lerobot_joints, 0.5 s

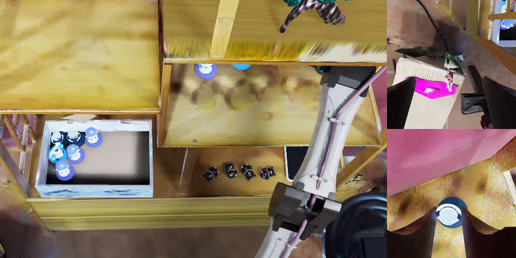R joints -19 116 140 -65 1 0, 468 -392 333, 71 -26 -66, -34 -94 0, 32. L joints 35 99 124 -93 17 33, 280 391 308, 45 -4 -89, -3 -100 3, 87. Camera -110 -6 1166, 43 -10 -90, -3 -100 9
{"right_j1.pos": -18.8, "right_j2.pos": 116.1, "right_j3.pos": 140.5, "right_j4.pos": -65.4, "right_j5.pos": 0.8, "right_j6.pos": 0.2, "right_grip.pos": 36, "left_j1.pos": 35.4, "left_j2.pos": 99.2, "left_j3.pos": 124.0, "left_j4.pos": -93.4, "left_j5.pos": 17.0, "left_j6.pos": 33.3, "left_grip.pos": 100}

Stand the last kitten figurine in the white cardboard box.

{"right_j1.pos": -18.6, "right_j2.pos": 113.4, "right_j3.pos": 138.9, "right_j4.pos": -68.4, "right_j5.pos": 0.8, "right_j6.pos": 0.4, "right_grip.pos": 16, "left_j1.pos": 35.4, "left_j2.pos": 99.2, "left_j3.pos": 124.0, "left_j4.pos": -93.4, "left_j5.pos": 17.0, "left_j6.pos": 33.3, "left_grip.pos": 100}
